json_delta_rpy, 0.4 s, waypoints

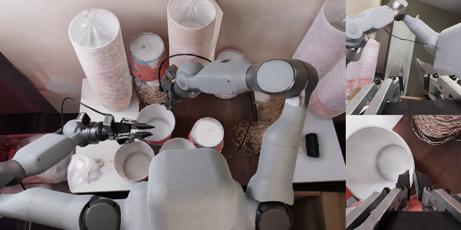R 454 40 156, 2 24 -97, 69 -70 -16, 12. L 277 99 389, -14 -94 31, -95 22 23, 22. Camera -45 26 1333, 37 0 -93, -4 -100 -1

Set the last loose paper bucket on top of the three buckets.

{"right": {"position": {"x": 2.4, "y": -1.7, "z": 27.6}, "rotation": {"roll": 0.0, "pitch": -0.1, "yaw": 0.1}}}
